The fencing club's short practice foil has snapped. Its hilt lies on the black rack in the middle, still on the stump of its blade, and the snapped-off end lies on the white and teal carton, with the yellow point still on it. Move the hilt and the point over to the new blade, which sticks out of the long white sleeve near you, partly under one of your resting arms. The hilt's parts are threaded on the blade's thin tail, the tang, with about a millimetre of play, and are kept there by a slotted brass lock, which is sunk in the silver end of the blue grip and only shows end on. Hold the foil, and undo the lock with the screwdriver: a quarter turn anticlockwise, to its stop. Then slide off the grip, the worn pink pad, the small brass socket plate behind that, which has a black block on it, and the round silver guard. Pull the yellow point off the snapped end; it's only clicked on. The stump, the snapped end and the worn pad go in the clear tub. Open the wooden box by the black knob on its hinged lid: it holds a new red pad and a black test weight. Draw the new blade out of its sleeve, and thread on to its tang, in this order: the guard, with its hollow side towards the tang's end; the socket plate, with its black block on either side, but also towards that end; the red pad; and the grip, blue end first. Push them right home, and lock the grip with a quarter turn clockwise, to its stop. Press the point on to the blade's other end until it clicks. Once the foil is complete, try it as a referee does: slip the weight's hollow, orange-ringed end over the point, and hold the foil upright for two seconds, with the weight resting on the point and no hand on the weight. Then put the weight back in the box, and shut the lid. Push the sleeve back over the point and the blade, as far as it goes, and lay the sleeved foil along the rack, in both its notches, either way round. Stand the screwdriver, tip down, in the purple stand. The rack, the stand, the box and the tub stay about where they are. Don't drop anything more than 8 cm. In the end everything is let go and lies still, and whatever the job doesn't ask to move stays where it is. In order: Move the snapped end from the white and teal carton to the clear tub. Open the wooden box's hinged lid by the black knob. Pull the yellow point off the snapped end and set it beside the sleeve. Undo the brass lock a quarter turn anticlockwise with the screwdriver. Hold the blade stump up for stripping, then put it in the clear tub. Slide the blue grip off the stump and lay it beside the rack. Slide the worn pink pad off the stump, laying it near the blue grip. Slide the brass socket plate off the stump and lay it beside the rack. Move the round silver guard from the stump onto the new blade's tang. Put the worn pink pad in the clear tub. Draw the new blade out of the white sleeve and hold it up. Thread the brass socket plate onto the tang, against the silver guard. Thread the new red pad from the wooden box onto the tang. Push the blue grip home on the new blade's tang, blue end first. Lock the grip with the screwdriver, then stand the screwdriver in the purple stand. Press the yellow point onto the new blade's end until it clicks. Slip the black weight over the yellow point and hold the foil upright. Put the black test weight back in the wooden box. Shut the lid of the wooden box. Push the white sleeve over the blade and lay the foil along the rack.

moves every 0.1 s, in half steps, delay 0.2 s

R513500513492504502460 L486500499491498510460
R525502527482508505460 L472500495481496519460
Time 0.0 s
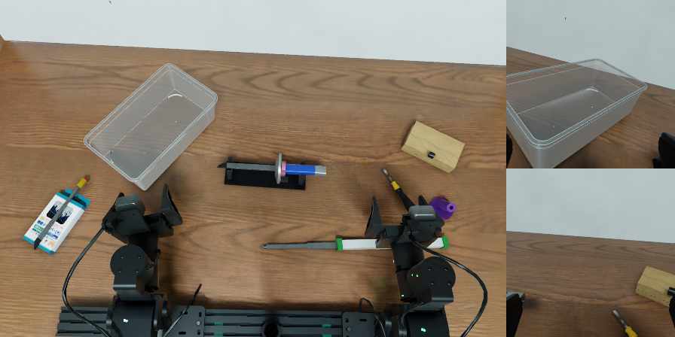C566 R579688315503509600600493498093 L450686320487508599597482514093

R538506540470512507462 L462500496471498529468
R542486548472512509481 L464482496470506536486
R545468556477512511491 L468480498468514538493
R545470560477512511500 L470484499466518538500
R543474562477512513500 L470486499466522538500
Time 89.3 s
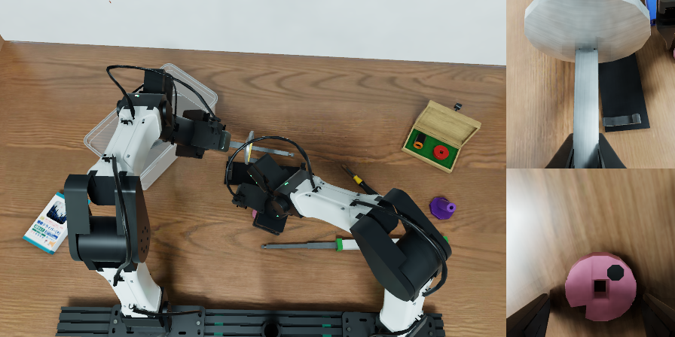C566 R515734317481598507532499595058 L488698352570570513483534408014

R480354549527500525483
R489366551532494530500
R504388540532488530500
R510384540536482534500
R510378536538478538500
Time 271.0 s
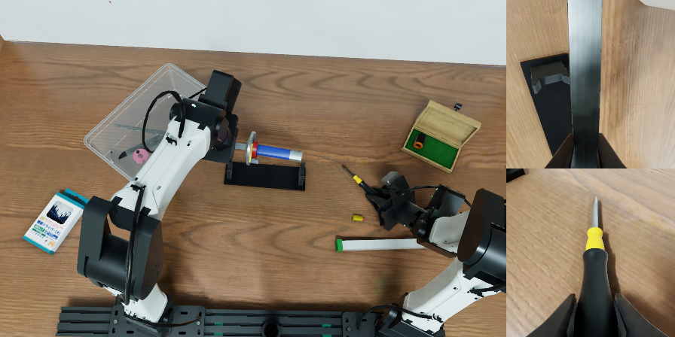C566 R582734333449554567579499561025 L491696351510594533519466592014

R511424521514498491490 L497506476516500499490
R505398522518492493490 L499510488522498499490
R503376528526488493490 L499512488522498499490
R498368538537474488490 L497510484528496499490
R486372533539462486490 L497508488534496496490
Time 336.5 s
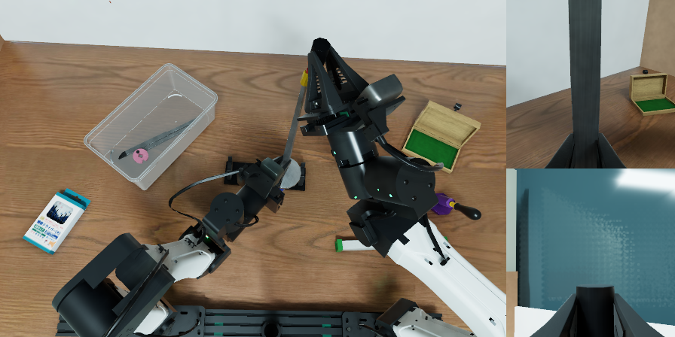C566 R524600335463448577588506546022 L523680333565497576576501435014

hold
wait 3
R500506500
R500512500
R500516500
R500518498
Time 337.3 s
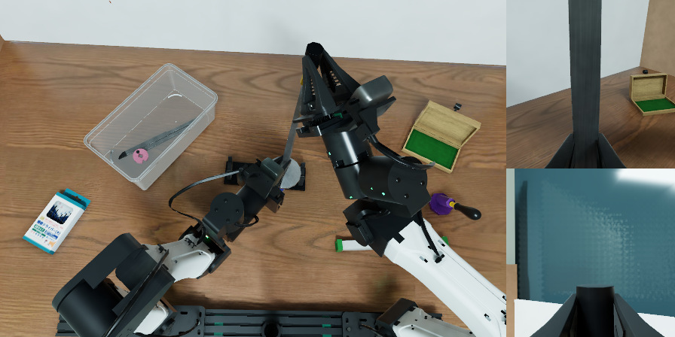C566 R523603336462450578589505546022 L523680333565497576576501435014

R500512498
R500510500
R500512500
R502510500
R500514502
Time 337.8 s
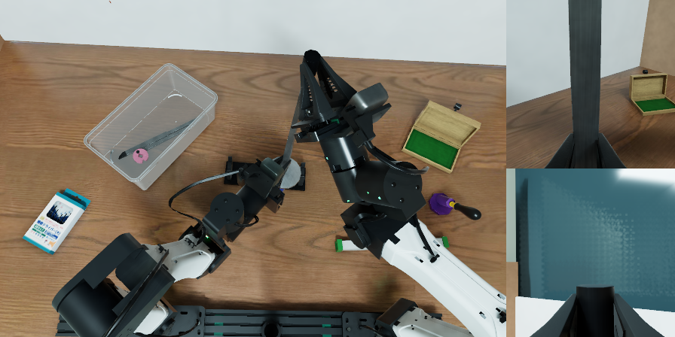C566 R523606335462450578588506547022 L523680333565497576576501435014

R502514500
R502512502
R502508502
R500506504
R500506504
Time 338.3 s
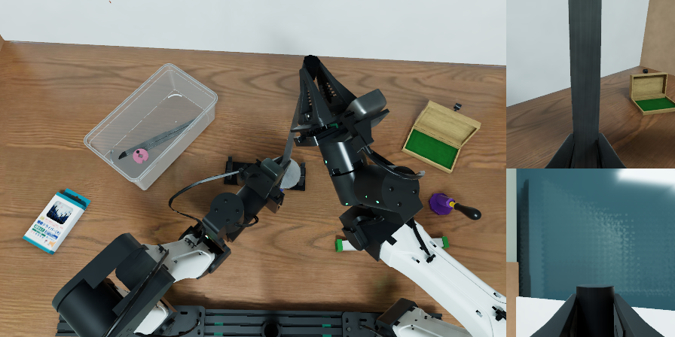C566 R523608335462449578588506547022 L523680333565497576576501435014

R500506504
R500506504
R500506504
R500506504
R500506504
R500506502
R500504502
R500504502
hold
R498504502
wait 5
R500502502500500498529
R500502502500500498529
R500498500500498500518
R502488494
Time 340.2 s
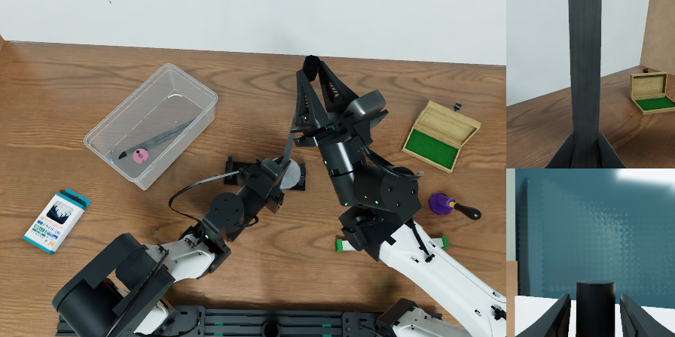C566 R522610335462450578588506546040 L523680333565498576576501435014

R502486492
R502486494
R504486494
R504486494
R504486494
R504486494
R504486494
R504486494
R504486494
R504488494
R502490496
R502492498
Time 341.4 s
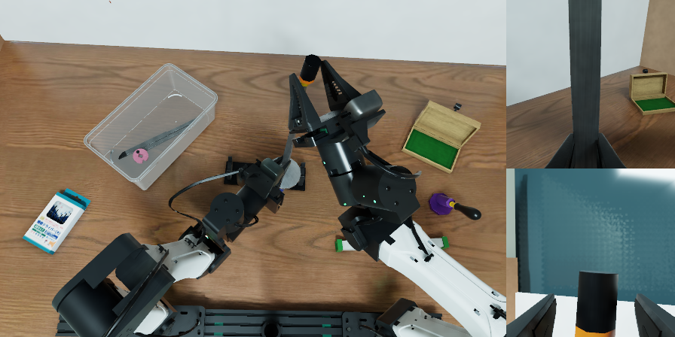C566 R522610335462451578588505546050 L523680333565498576576501435014

R500494500
hold
hold
hold
hold
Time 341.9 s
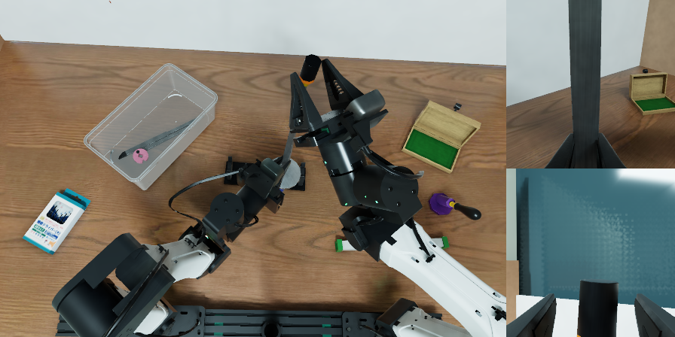C566 R522609335462450578588506547050 L523680333565498576576501435014

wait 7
R500502502500502500460
R500502500500502500460
R500502502500502500480
R500502500500500500488
R500502500500500500488
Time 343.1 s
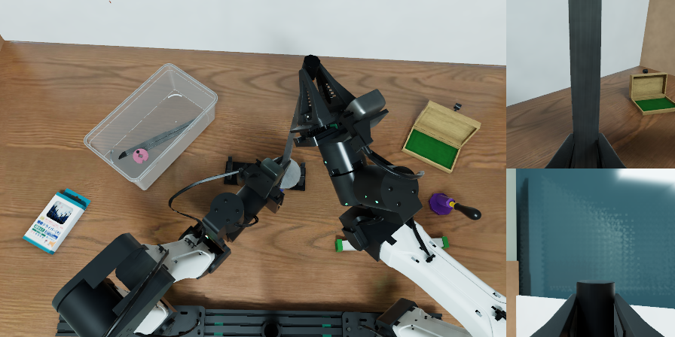C566 R523609335462450578588506547022 L523680333565497576576501435014

R500502502500500500488
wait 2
R504472496502502502490
R509442490506502504490
R509430490506500504490
R509432490506500504490
R509438488
R513436483
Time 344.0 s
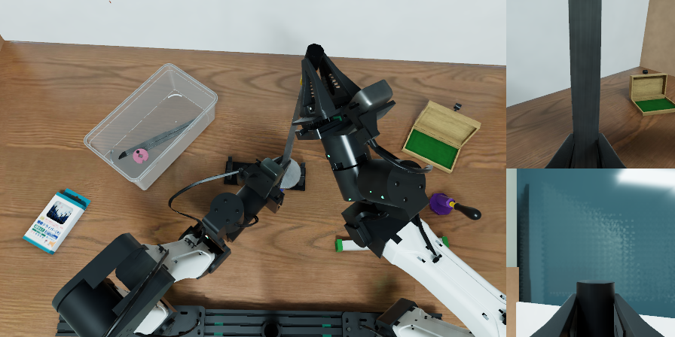C566 R523602335463448577588506547022 L523680333565497576576501435014

R526458461
R537480440500500502490
R557510447492506500490
R567544469484510499490
R566572495476514499490
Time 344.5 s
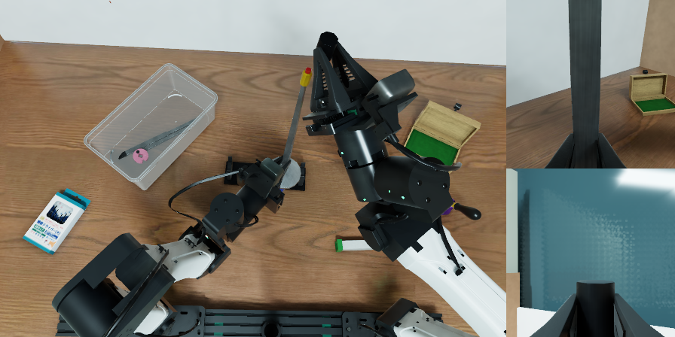C566 R526594330463448577588506547022 L523680333565497576576501435014

R544564508478512499490
R541568518476510501490
R547572524474512501490
R556584531470514501490
R541564522478510503490
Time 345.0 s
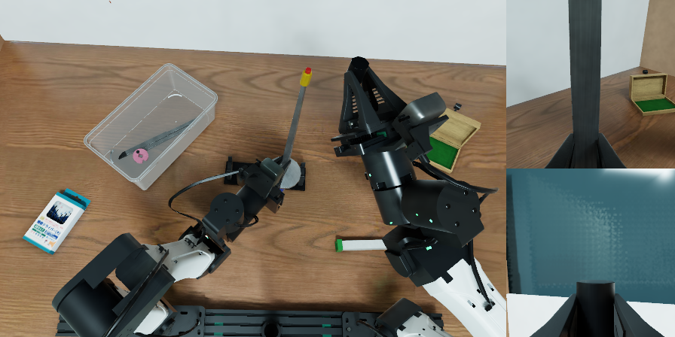C566 R537602328467458585591509540022 L523680333565497576576501435014

R541564520478508505490
R545572522474510503490
R551584525470512503490
R537566516478508503490
R535566518478506503490
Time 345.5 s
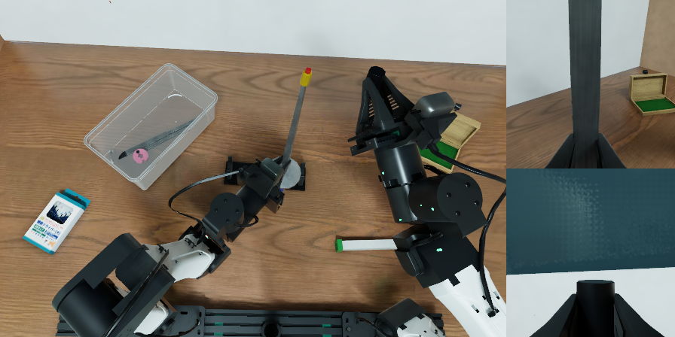C566 R547614334476473593595515528022 L523680333565497576576501435014

R539572520474506501490
R543584526470508501490
R531572518476504501490
R529572519476504503490
R533582524474504501490
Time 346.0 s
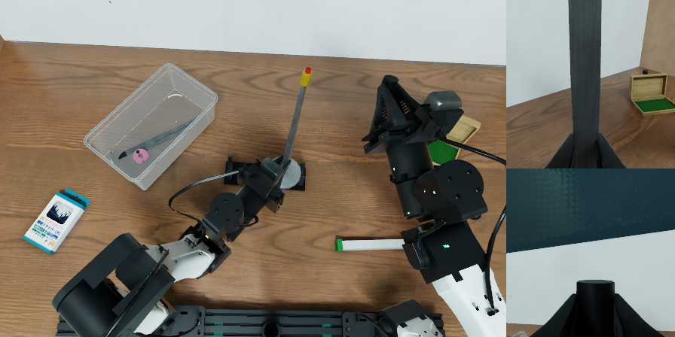C566 R556625339485488598597519517022 L523680333565497576576501435014

R540596530468506502490
R527586527472504501490
R531582526472504501490
R541578528472508501490
R550580530470510501490
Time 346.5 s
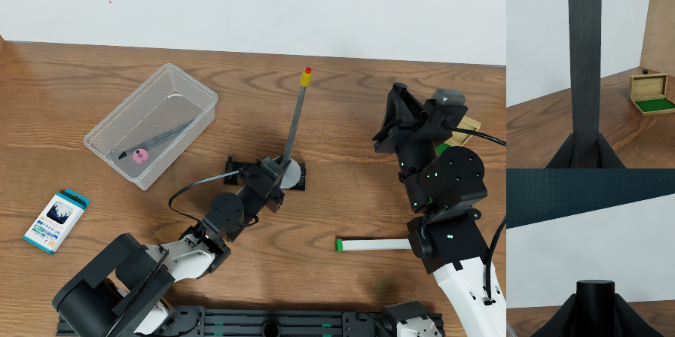C566 R565636343492502600597521507022 L523680333565497576576501435014

R548578530470510503490
R547572528472508503490
R547566528474508503490
R531540518484504503490
R529534519484504503490
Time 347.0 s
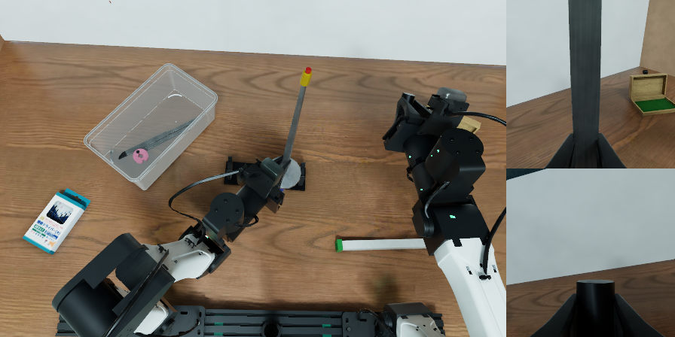C566 R576653349502523597597521493022 L523680333565497576576501435014

R535534520484506503490
R545548528478510501490
R535540520482508501490
R535538522484508501490
R541538524482508501490
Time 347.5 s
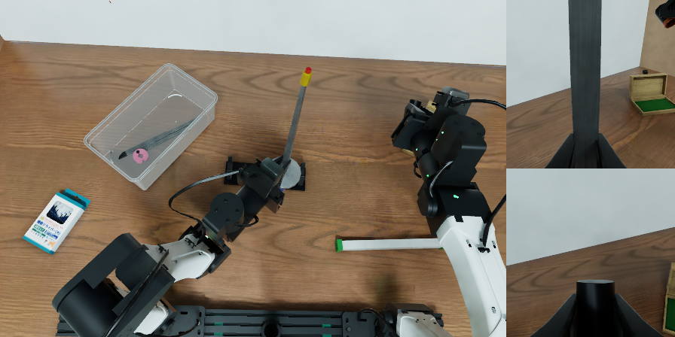C566 R585665354508538592596521483022 L523680333565497576576501435014

R549550528478510501490
R537542520482508499490
R537540520484506499490
R543540524482508499490
R554550529478510497490
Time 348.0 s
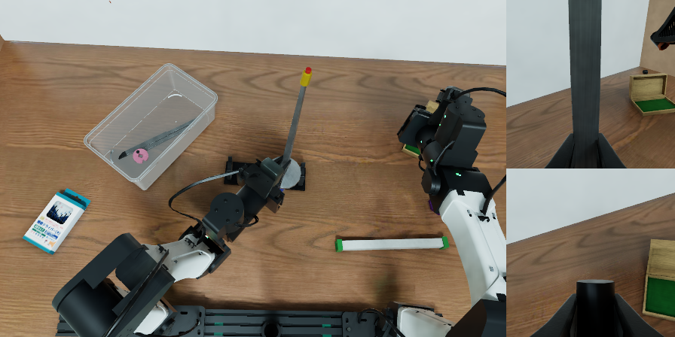C566 R593676358514552584595519473022 L523680333565497576576501435014

R541542522482508497490
R541544520482508497490
R547542522480510497490
R557552527476512495490
R547544520480510495490
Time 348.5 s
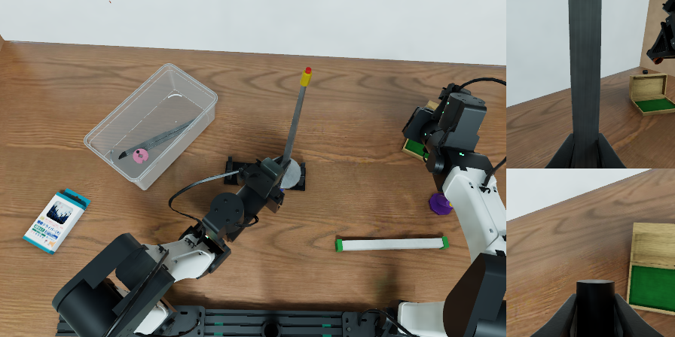C566 R601687363517564575593516466022 L523680333565497576576501435014

R549544518480510495490
R553546519480512495490
R561554525476514493490
R549546516480512495490
R547550516480510495490
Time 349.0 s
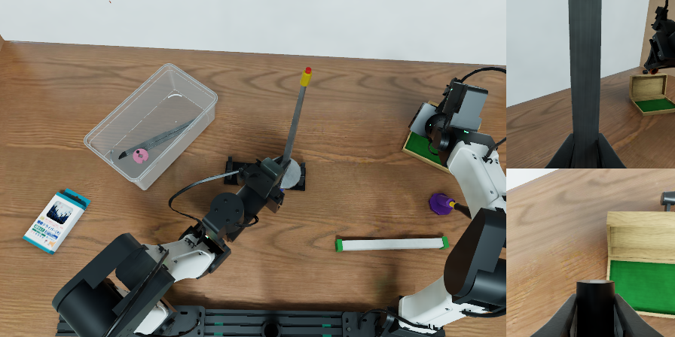C566 R610698367522574563590510457022 L523680333565497576576501435014

R547552520480510495490
R551562523478512493490
R538578508478510495490
R524582497482506495490
R515576489486504497490
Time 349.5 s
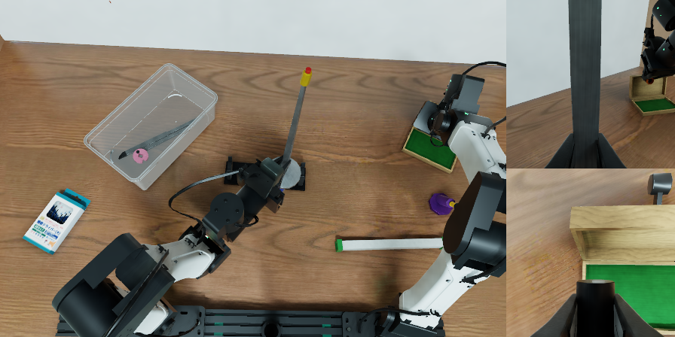C566 R618710372526583550587503451022 L523680333565497576576501435014

R512550491492502496490
R509552486492502496490
R507556482492502496490
R505566476488502499490
R503562470486502499490
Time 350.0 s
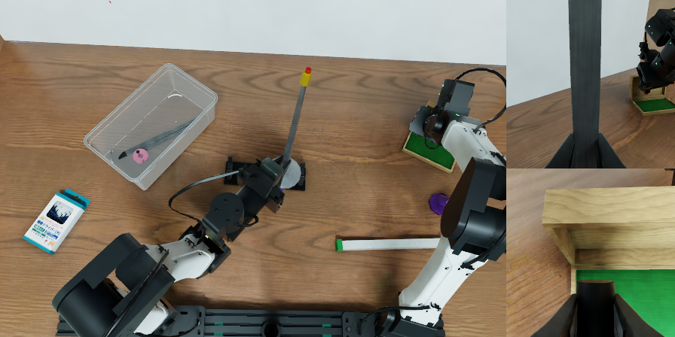C566 R620719374527583548586501449022 L523680333565497576576501435014

R503546474488502499490
R505532476490502498490
R505528478490502498490
R505528478490502498490
R505536478490502498490
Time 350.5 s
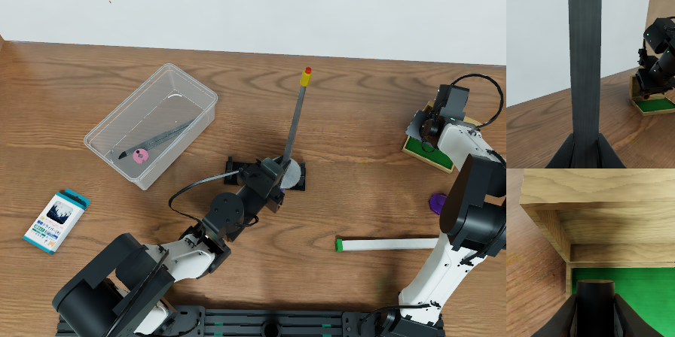C566 R620724374527584546586500449022 L523680333565497576576501435014

R503542478492502498490
R501540484494500498490
R501528488
R502522492
R502522492
R502526490
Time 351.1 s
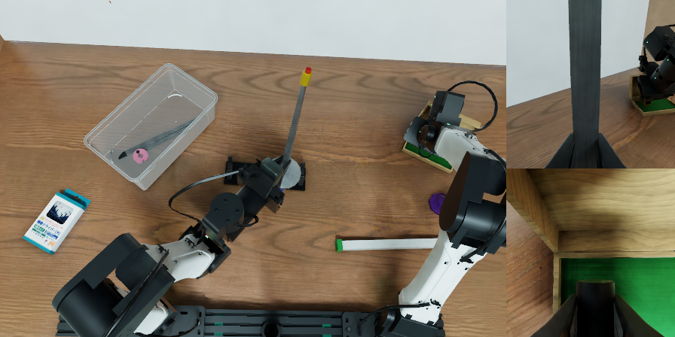C566 R620728372528585544586499449022 L523680333565497576576501435014

R499528488
R500524490
R502516490
R502512492
R500510492
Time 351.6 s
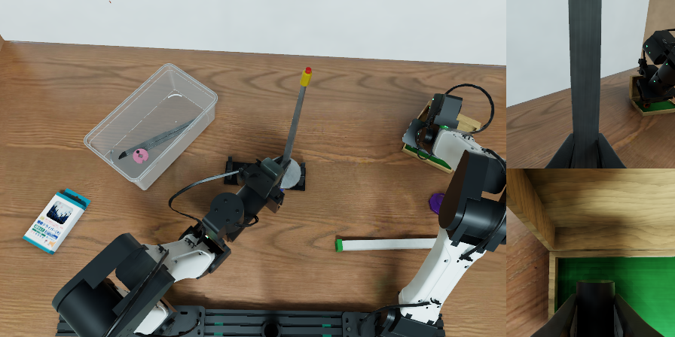C566 R620731372528585544586499449022 L523680333565497576576501435014

R500510492
R502510492
R502508492
R500506496
R500504498
R500504498
R500504498
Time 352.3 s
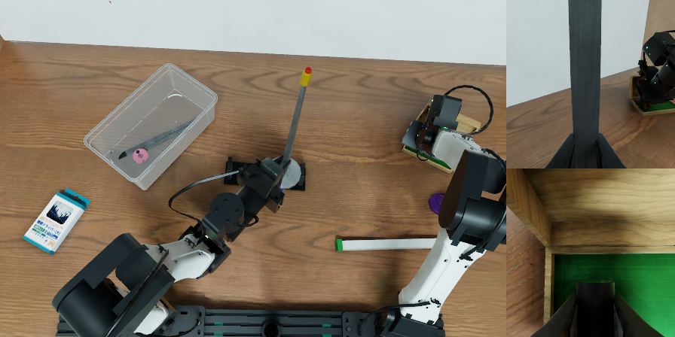C566 R620732371528585544586498449022 L523680333565497576576501435014

R500504498
R500504498
R500504498
R500504498
R500504498
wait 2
R500502498498500500514
R500502498498500500513
R500502498498500500509
R498496500
R498494502
R498494502
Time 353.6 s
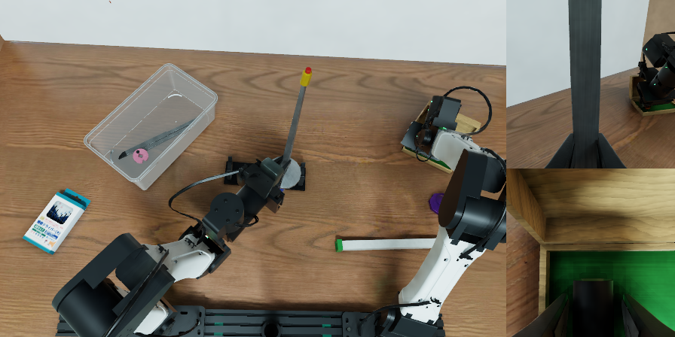C566 R620733371529586543586497449034 L523680333565497576576501435014

R500470508506500500500 L487472511506498508490
R503446512512500497500 L473442521515496517490
R499416514514500497500 L465428524521498525490
R495388516514498497500 L465426524525500529490
R495374524518498497500 L477450513521504529490
R501358530518492493500 L479472511520506535490
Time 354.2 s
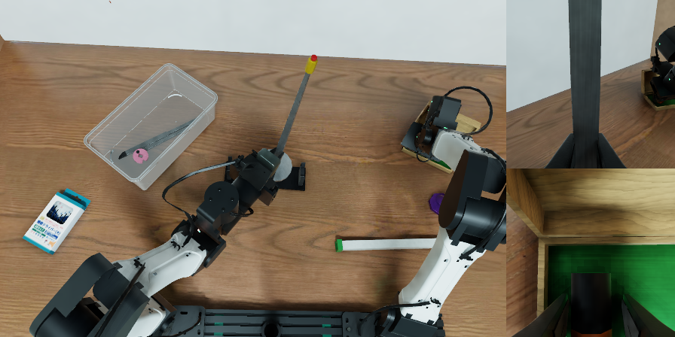C566 R620732369528587540586496449034 L518674337562502579578509438014

R507350526516488491500 L475480513518506539490
R507364524516486491500 L479478511518506533490
R512390531511474487500 L477472515520506535490
R516418531503464486500 L475472517520508541490
R516428531497456484540 L465480522522506547490
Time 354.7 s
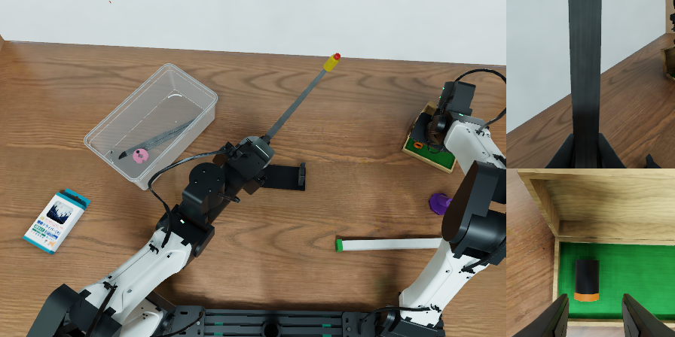C566 R620718368528588539588493453034 L511671340560511579574530440014

R514432535497450482540 L463482522525506551490
R512442539495446482526 L465496524523508553490
R512458535493446482507 L465508528519508555490
R512468533491446482500 L465512530519508555490
R512468531491444484500 L463514530519508555490
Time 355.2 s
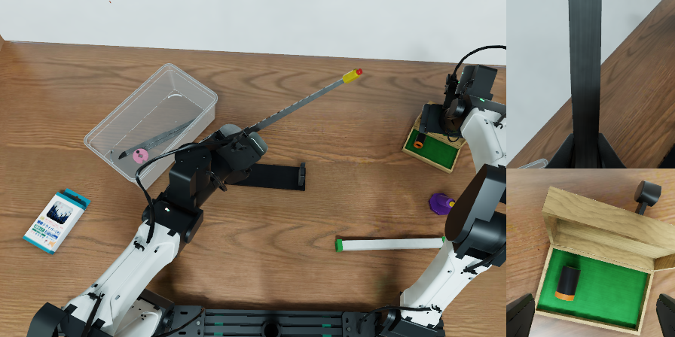C566 R624708369527588539595481477078 L502671345555523580561554442014

R512464533491444484500 L463522530517508555490
R512464533493444484500 L461528530515508555490
R512464533493444482500 L462536532515508555490
R510468534493444482500 L462540532515506555490
R512470533493446484500 L459556528511506556490
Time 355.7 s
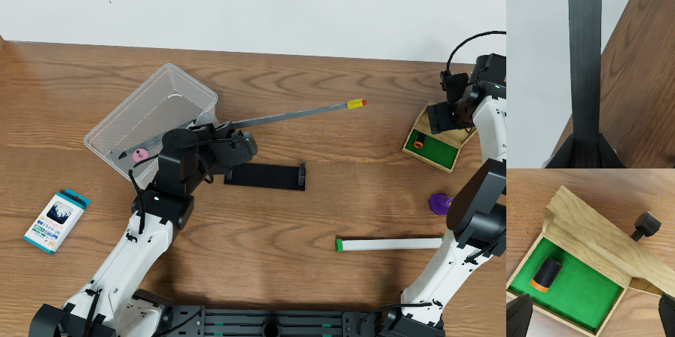C566 R628706371524591535595471511080 L493674350547532582539576448014

R512472531493446484500 L455570524509504556490
R507474528498460490500 L463560518504502542490
R507476528498460490500 L461572514504502544490
R507476528495456488500 L457586514502500546490
R509478530495450486500 L459598512500502548490
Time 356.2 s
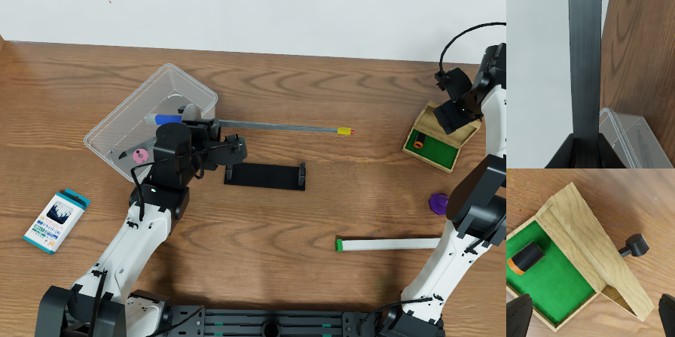C566 R632704373522592532585466541080 L486679355538537585514588455014

R511480527493448484500 L464608506496502548490
R513482527493446484500 L474588497494502534490
R513486527491446484500 L484566493491502522490
R516502531493452484500 L488550491491500512490
R518518535495456486500 L490546491490500508490
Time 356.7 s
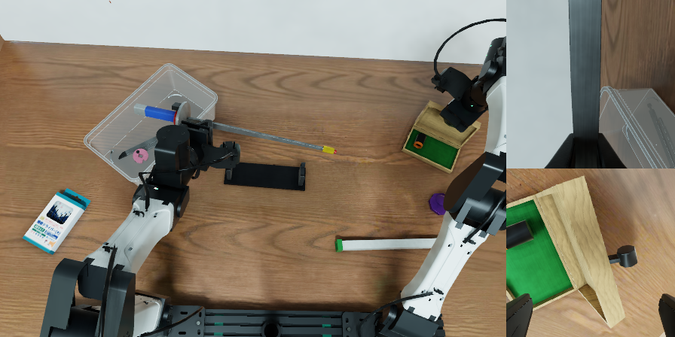C566 R635703375521594528567465566080 L481687359531539587493592461014

R513534527496470492500 L492546490490498506490
R509540520498482496500 L492546490490498506490
R505534516500490500500 L492540490490498504490
R503526516502494500500 L494528492494500502490
R500530510 L496510496
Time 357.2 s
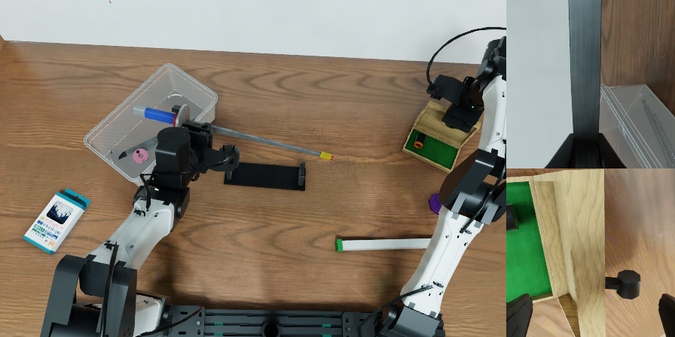C566 R638710379520594526550467580080 L480691358530542586489591459014

R500530510 L500504498
R500530508
R500528510
R500528510
R500528510
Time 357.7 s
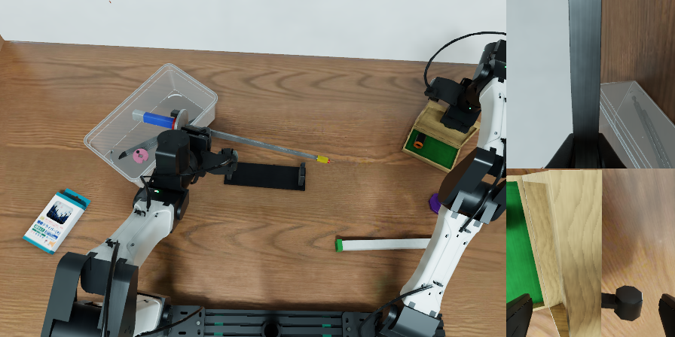C566 R639714380520594527548466581080 L479693358529544585489590458014

R501524512
R500516510
R498510506
R498506506
R498506506
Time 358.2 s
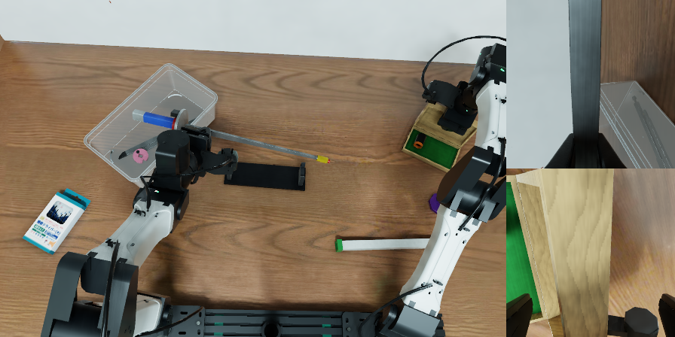C566 R639717381520594526548467581080 L479693358529544585489590458014

R498506506
R498506506
R498506504
R498506502
R498506502
R496504502
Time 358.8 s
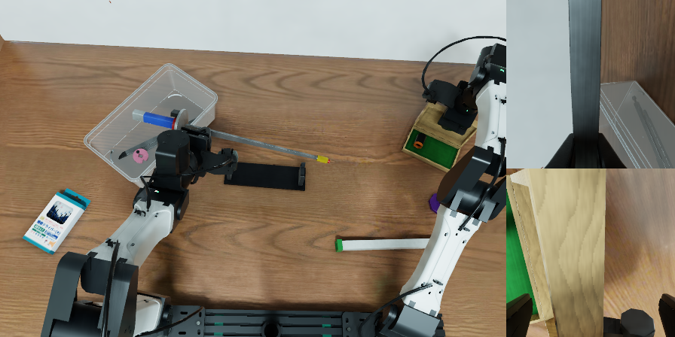C566 R640718381521594527548466581080 L479693358529544585489590458014

hold
R496498502
R498496502
R498496502
hold
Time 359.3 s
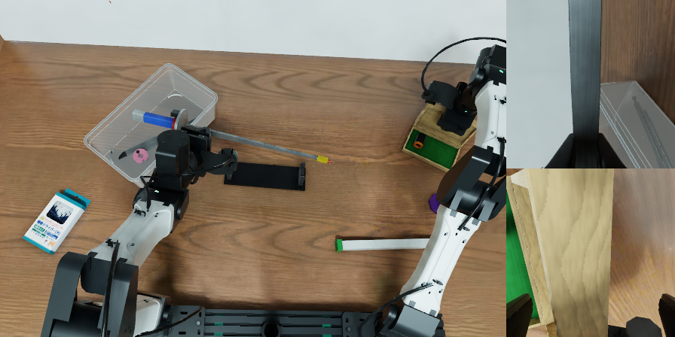C566 R640719381520594527548467581080 L479693358529544585489590458014

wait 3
R500496500
R490482491
R479466479500498500500
R466460464498498502500
R464434462504498500500
R464422462506498500500
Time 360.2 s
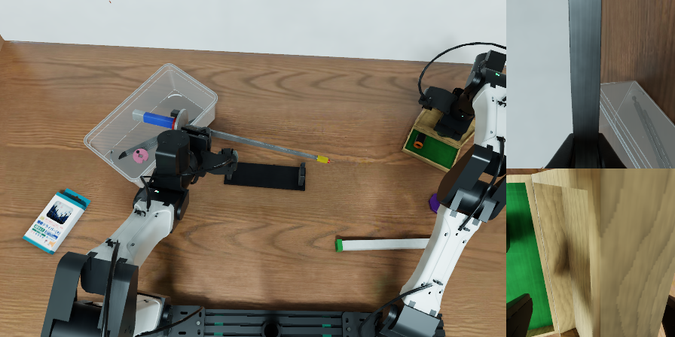C566 R638723378517596522549473583080 L479693358529544585489590458014

R462428460504500500500
R464442458502500500500
R462448456500500502500
R464456456498502502500
R464464454498502504500
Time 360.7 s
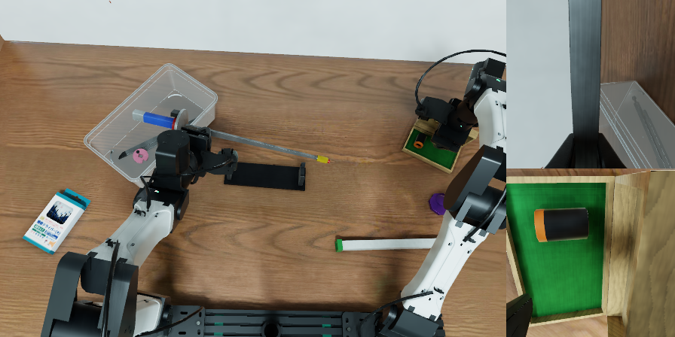C566 R631719367513598516549479585080 L479693358529544585489590458014

R464474452496504504500
R463484450496504504500
R468494460496504504500
R473498471498502502500
R477496483500502502500
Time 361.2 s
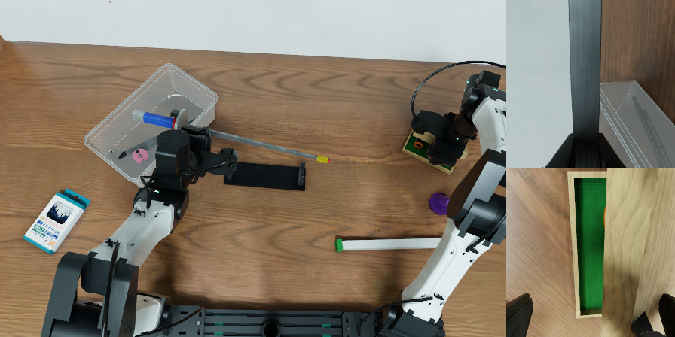C566 R626721356508599508550488586080 L479693358529544585489590458014

R479490487
R484480497506502500500
R486478497506502498500
R486476499506502498500
R484480497506502498500
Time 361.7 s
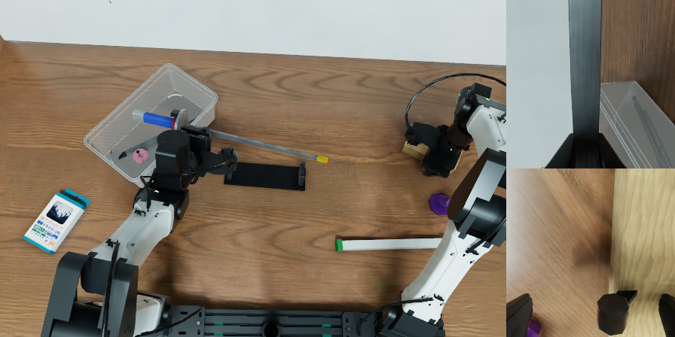C566 R623726351506600503551494586080 L479693358529544585489590458014

R484484495
R484488493502502500500
R481492489
R482490491
R482490491
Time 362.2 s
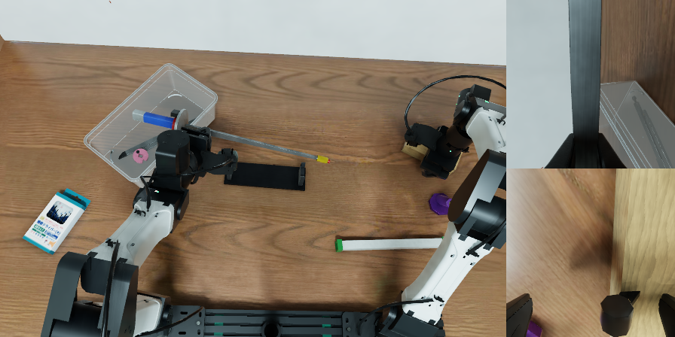C566 R623727351506600505551493586080 L479693358529544585489590458014

R484490491
R484490493
R484490493
R486490497
R490490498
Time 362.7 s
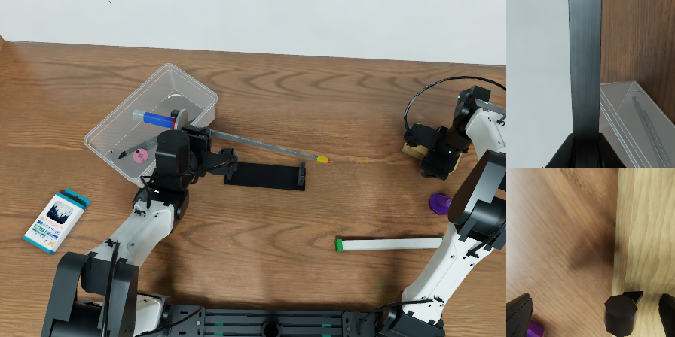C566 R623727350506600505552493585080 L479693358529544585489590458014

R496490502
R500492502
R502492504
R502492502
R502492504
R502492504
R502496502
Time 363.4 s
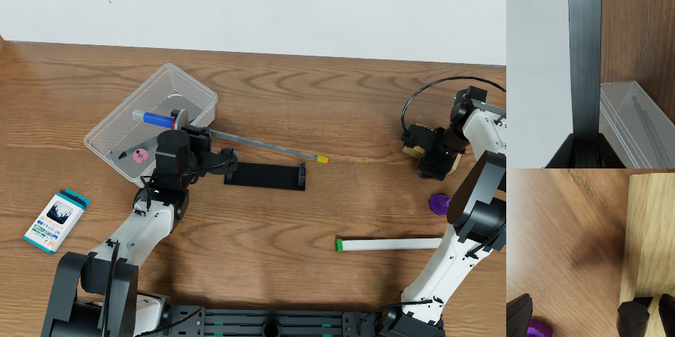C566 R621726349506600504552493585080 L479693358529544585489590458014

R502496504
R502498502
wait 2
R509472512502500500500
R515446523504500498500
R509414518510496502500
R500402504512490507500
R479436471509486514500
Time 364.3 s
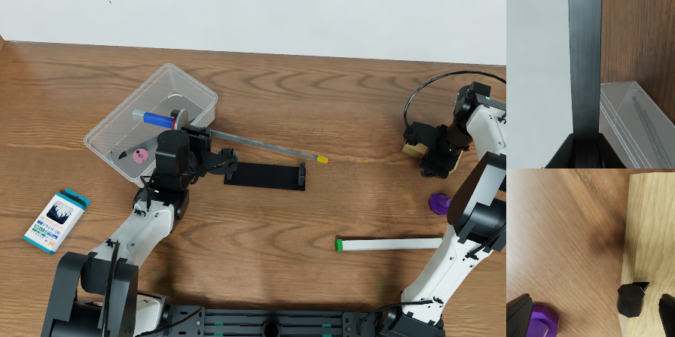C566 R621721349505600503552494585080 L479693358529544585489590458014

R468468464511480517500
R457502440503478522500
R465522448499482518500
R461522450501480520500
R457516446503478520500
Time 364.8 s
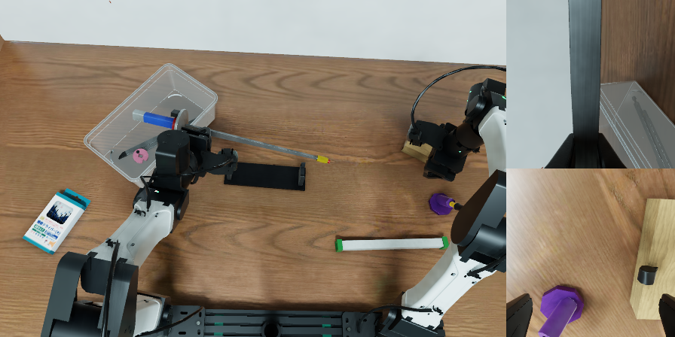C566 R614710342495600507545496589080 L479693358529544585489590458014

R449510436503476524500
R462506452505480520500
R462508454507480520466
R455512446505478522466
R447512437505476524483
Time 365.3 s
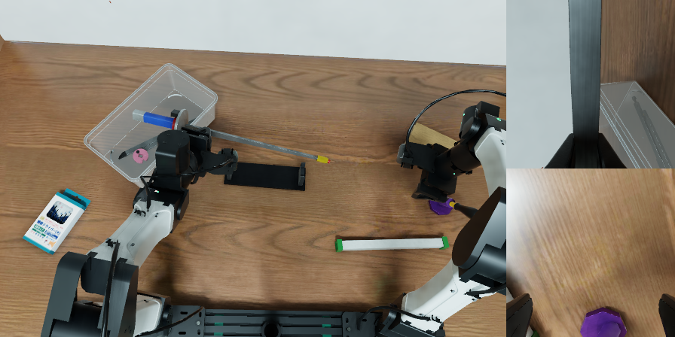C566 R604712331482598506535501594071 L479693358529544585489590458014

R460510452505478520500
R458508452507478522500
R453510446505478524500
R445512435505476526500
R460508454505480520500
